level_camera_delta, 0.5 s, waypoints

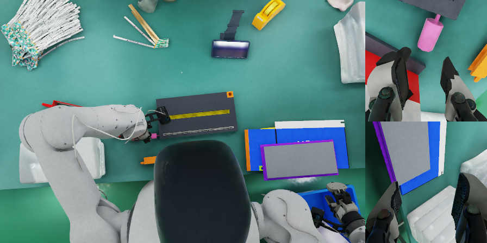R 509 1040 -76, -13 74 66, -1 -67 74, 59. L -147 1209 141, 11 99 -4, 43 -8 -90, 31. Camera 1279, 0 99 16, 100 0 0

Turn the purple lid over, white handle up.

R491614487549505501499 L505491500501454491488
